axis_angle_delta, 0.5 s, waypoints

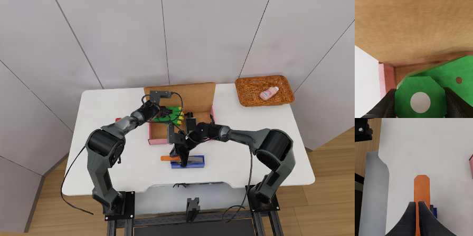R 171 52 148, -11 61 -79, 99 2 -13, 3. L 402 122 129, 47 -3 -88, -7 -100 -1, 46. Camera -147 23 1051, 48 0 -88, -4 -100 -2

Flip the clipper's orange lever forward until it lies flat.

right position: -0.7 -7.3 -0.1; rotation: -0.48 -0.86 -0.19 15.3; gripper: 2.0
left position: 0.0 0.0 -4.7; rotation: 0.19 -0.45 -0.87 0.4; gripper: 0.1
